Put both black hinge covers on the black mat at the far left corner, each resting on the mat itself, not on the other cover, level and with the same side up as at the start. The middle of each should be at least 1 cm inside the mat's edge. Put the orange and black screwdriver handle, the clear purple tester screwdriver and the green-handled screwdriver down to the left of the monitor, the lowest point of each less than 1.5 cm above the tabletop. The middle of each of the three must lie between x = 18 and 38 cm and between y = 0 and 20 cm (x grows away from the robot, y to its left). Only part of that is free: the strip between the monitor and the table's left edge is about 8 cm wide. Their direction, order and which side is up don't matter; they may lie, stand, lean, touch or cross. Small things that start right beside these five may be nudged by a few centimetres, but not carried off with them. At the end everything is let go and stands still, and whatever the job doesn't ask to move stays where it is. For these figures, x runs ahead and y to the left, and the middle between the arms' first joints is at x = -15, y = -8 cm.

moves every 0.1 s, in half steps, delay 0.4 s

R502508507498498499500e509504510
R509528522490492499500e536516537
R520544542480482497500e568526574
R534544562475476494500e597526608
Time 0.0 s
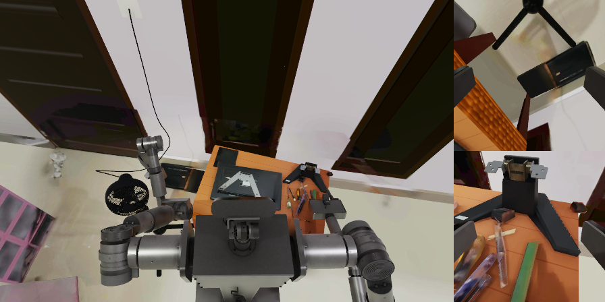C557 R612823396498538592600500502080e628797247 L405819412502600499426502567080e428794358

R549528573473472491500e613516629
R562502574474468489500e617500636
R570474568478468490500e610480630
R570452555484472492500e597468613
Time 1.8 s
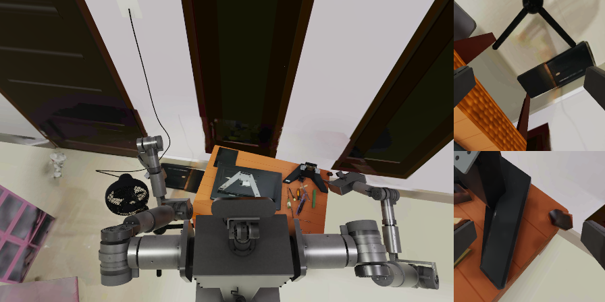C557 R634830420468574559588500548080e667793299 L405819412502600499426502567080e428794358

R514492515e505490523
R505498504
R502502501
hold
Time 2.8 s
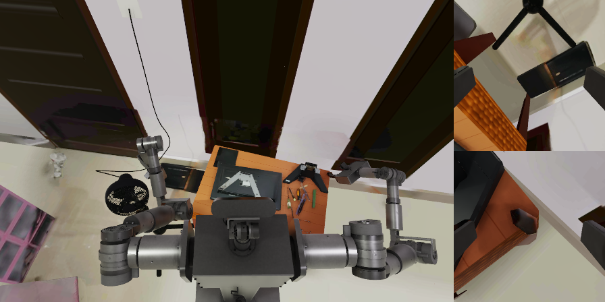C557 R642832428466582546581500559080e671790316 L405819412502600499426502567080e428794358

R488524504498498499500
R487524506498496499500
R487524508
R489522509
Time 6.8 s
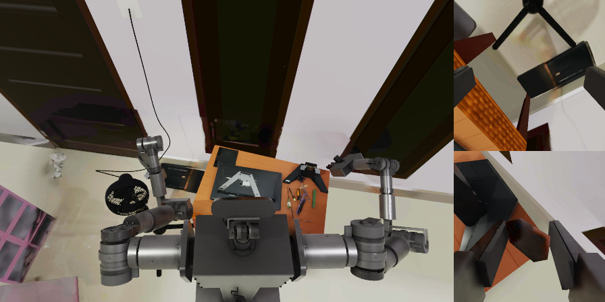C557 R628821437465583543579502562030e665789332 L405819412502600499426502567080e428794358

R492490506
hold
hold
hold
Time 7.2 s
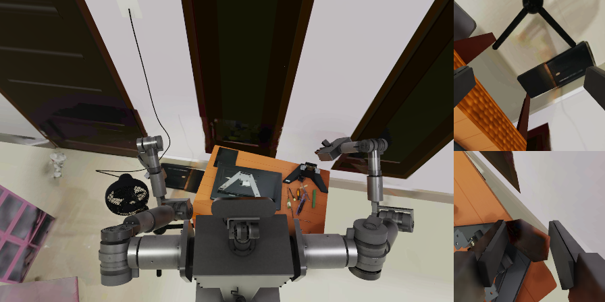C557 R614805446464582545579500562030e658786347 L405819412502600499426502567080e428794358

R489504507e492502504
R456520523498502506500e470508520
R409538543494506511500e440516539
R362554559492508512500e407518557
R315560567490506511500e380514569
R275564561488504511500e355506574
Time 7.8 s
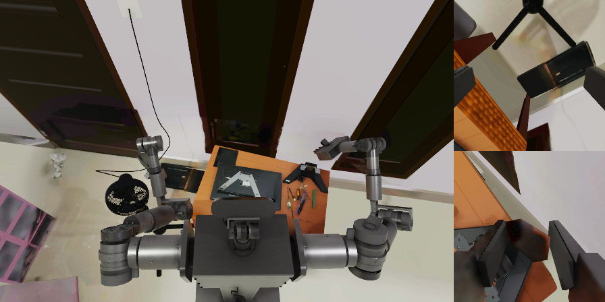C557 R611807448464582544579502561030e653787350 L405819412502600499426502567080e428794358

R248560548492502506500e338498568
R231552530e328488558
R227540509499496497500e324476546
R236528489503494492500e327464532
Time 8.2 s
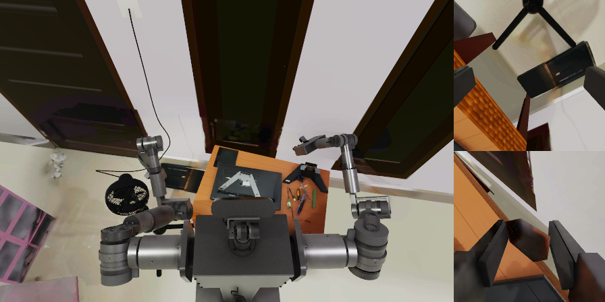C557 R578820461461582541583512554030e633789361 L405819412502600499426502567080e428794358

R257512475507492492500e340460518
R289502467511490491500e360460503
R328496465513492492500e386462495
R374492468511492493500e414470492
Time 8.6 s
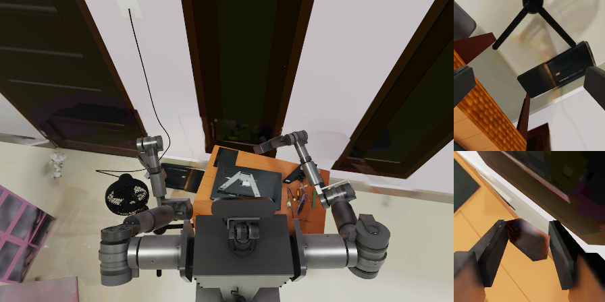C557 R526831466463584541584511553030e600786370 L405819412502600499426502567080e428794358

R425492479506494496500e448480493
R467496491e478492497
R492498497
hold
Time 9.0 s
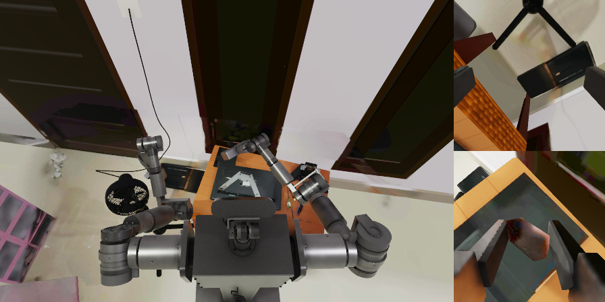C557 R491831460466582545582502558030e577780371 L405819412502600499426502567080e428794358

hold
hold
R499510504
R496520505
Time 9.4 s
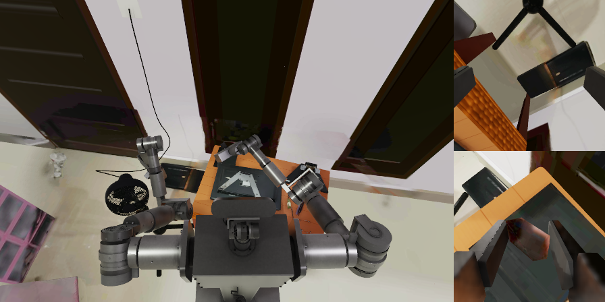C557 R487831459466582546581501558030e572778371 L405819412502600499426502567080e428794358

R496524505
R496522505
R496524505
R494524504
R495524503
R497522503
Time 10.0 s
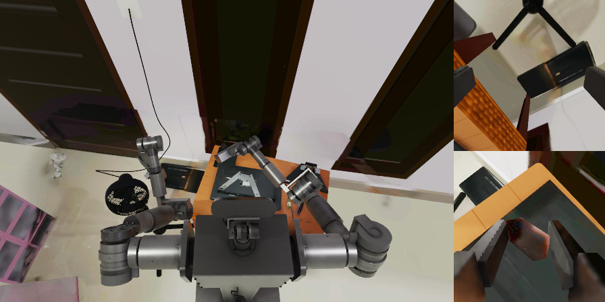C557 R487835460467582546582501558030e571777370 L405819412502600499426502567080e428794358

R497520503
R497518503e487502489
R497514501e489504490
R494510498
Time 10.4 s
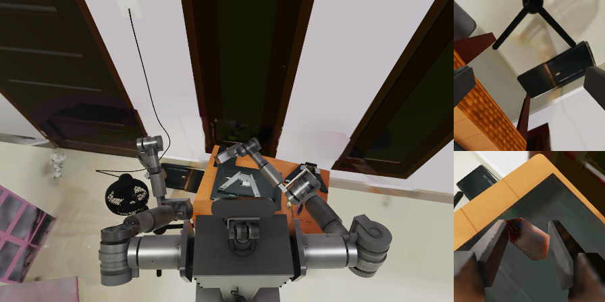C557 R486840462466582546582501558030e569777370 L405819412502600499426502567080e428794358

R498506499502500501514
R498502499502500501511
hold
hold
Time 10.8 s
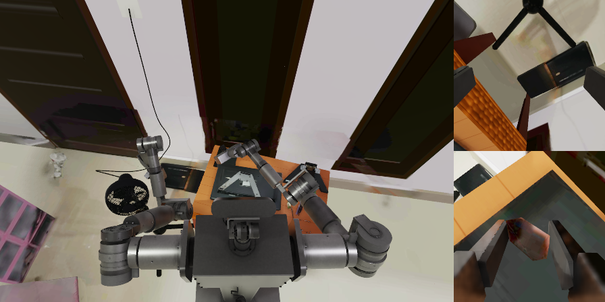C557 R486843463467582547581500558030e567776369 L405819412502600499426502567080e428794358

hold
hold
R504492495
R508484490
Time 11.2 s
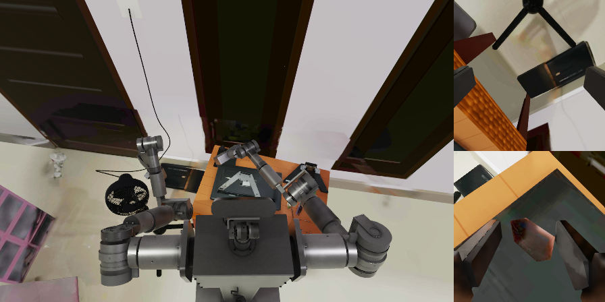C557 R486843462466582547581500558041e567777368 L405819412502600499426502567080e428794358

R510480489
R510480489
R510480491
R510480491
R510480491500500500505
R508478490500500500505
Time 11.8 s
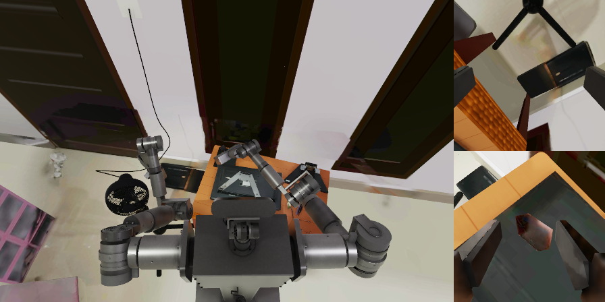C557 R487839460466582547581500558041e570779368 L405819412502600499426502568080e428794358

R507478492
R506478494
R505486497
R502496501
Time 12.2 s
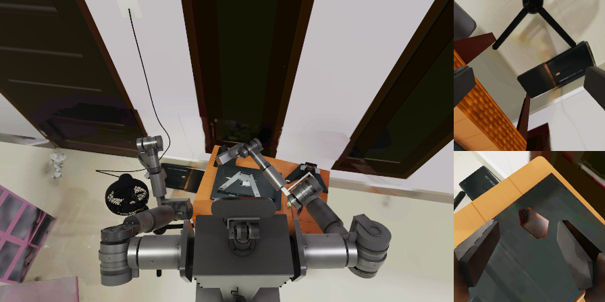C557 R488834458466582547581500558045e573781368 L405819412502600499426502568080e428794358

hold
hold
R506498502e504500501
R521494505499506502500e516504503
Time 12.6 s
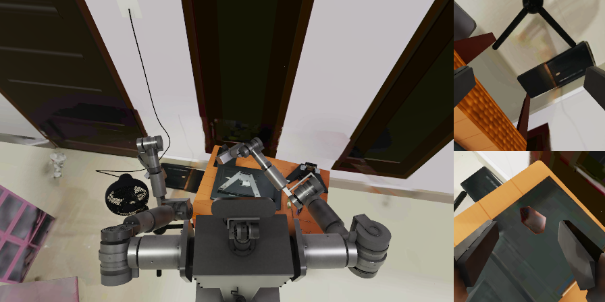C557 R489832457466582547581500559045e574782368 L405819412502600499426502568080e428794358

R543488510499512504500e535510508
R568484512498516506500e554514510
R589482511496520505500e573518510
R606482504496524507500e588520508
R618482495496524507500e602522503
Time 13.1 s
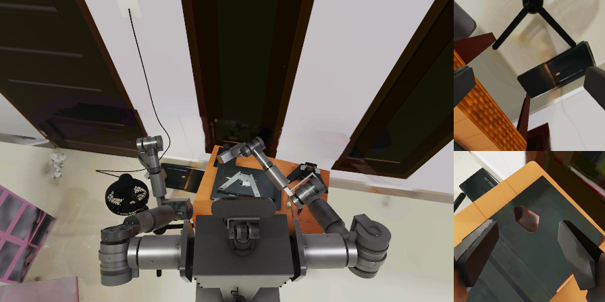C557 R493830458467581548584502555045e579783369 L405819412502600499426502568080e428794358

R633488481496526505500e613522498
R640490467495526503500e620518490
R644498449494524500500e624514483
R643502432494526498500e628510476
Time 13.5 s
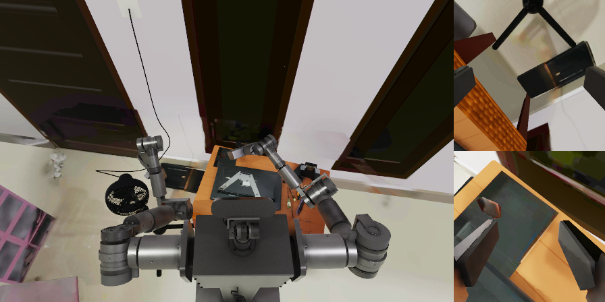C557 R513825458470581550591509540045e595786370 L405819412502600499426502568080e428794358

R644510416493524496500e629506467
R642514404494522494500e625500460
R638518397492522491500e618494455
R629520392492520491500e609490452
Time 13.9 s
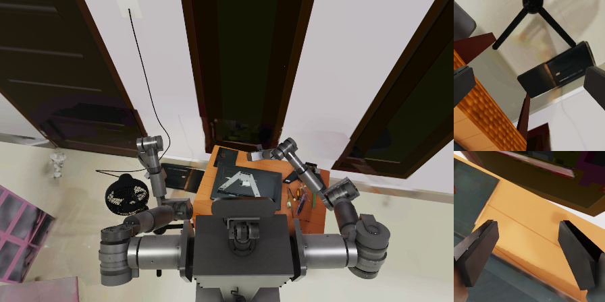C557 R540824446478583551597513521045e619789366 L405819412502600499426502568080e428794358

R620518393493518489500e599486451
R611518396493516489500e588484452
R595514405495514490500e574484455
R577512420495512490500e557486462
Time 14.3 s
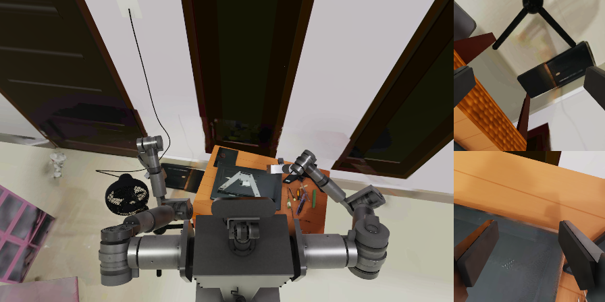C557 R567827425490587548599509504045e642789358 L405819412502600499426502568080e428794358

R556508441496508492500e541488474
R532504467e525492483
R515502488e511496491
R505502497
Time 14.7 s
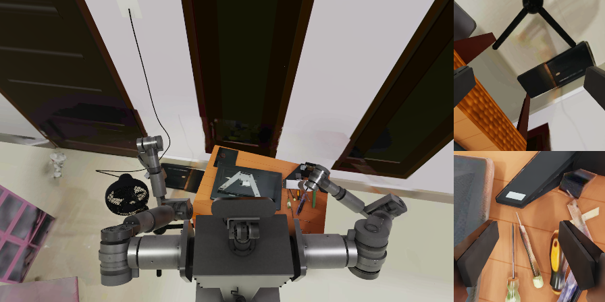C557 R586830405501589545600502493045e657786350 L405819412502600499426502568080e428794358

hold
hold
hold
R500510500500502500486
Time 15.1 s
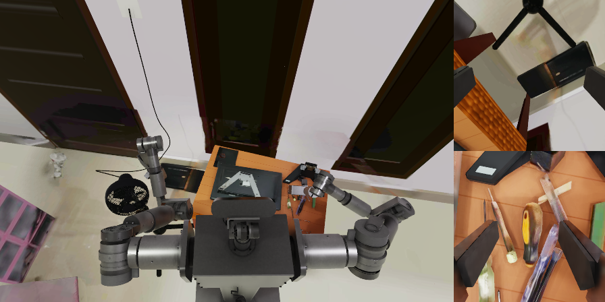C557 R591831400504590544600500492045e661785347 L405819412502600499426502568080e428794358

R501520503500504500486
R501524503498506499495
R501524503
R499526504500504500500
R501526503e492518485
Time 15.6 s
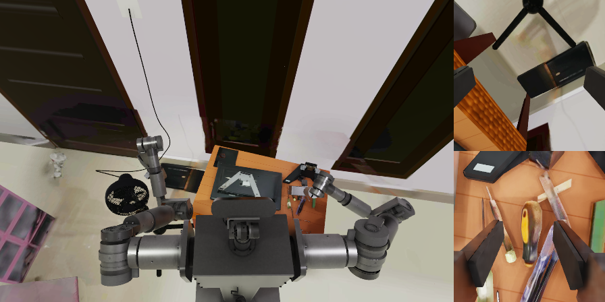C557 R591832400504590544600500491033e661786346 L405819412502600499426502568080e428794358

R501524504e493516483
R499528502
R500522506
R502518507
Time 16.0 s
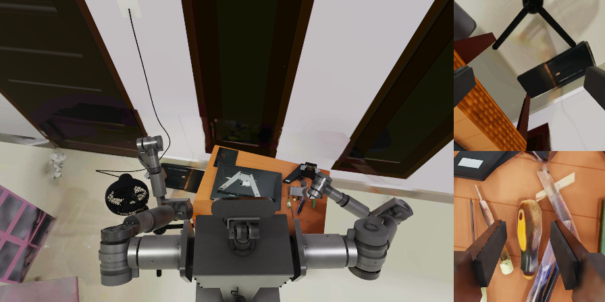C557 R591838401506590543599499488033e661787345 L405819412502600499426502568080e428794358

R502514507
R501512504
R499506502
hold
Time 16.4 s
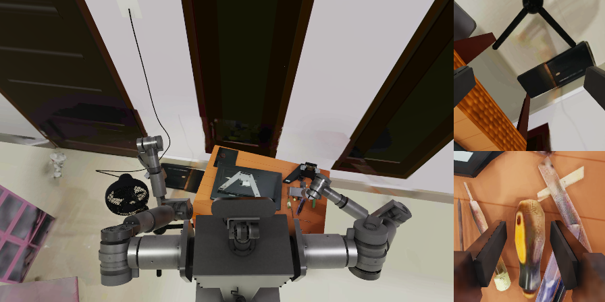C557 R591842403505590544599500487033e660789343 L405819412502600499426502568080e428794358

R500500500500500500483
R500500500500500500483
R500500500500500500491e496506494
R500500500500500500492
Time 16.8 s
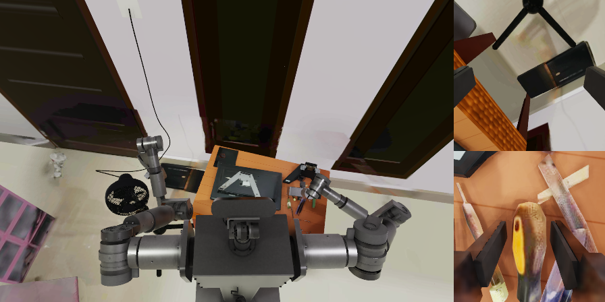C557 R592843404506590543599500487033e660790342 L405819412502600499426502568080e428794358

R499502497500502500492
R500490500
R498478499
R499474502
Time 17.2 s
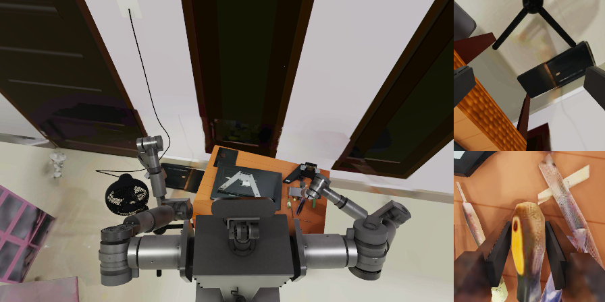C557 R592843404506590543599500487024e660790342 L405819412502600499426502568080e428794358

R499472504
R501472503
R501470503
R501470504
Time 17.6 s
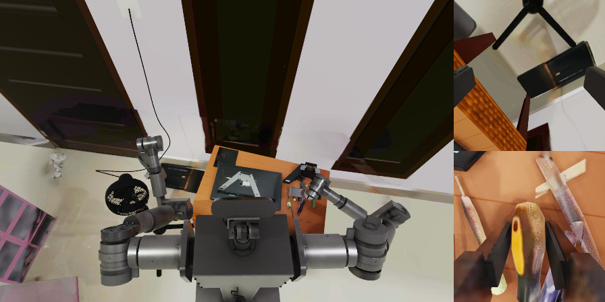C557 R592841402507590542599499487024e659790343 L405819412502600499426502568080e428794358

R499472504
R499472504
R499472504
R499470504e490504505
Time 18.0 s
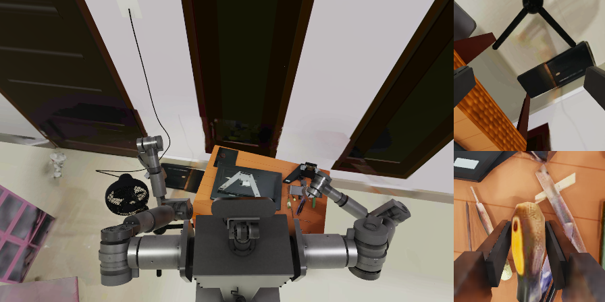C557 R592836402507590542599499487024e659789345 L405819412502600499426502568080e428794358

R499470502e491504503
R497474501
R499476502
R501484503
